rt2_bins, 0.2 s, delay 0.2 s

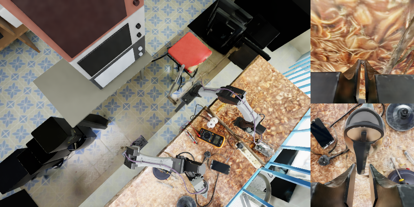R 375 -126 246, 80 -8 -59, -15 -99 -6, 23. L 385 374 38, 13 2 -99, 17 -99 0, 6. Camera 22 -125 1271, -13 13 -98, 68 73 0

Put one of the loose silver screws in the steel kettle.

0 128 128 128 128 128 128 186 131 103 150 110 101 97 255
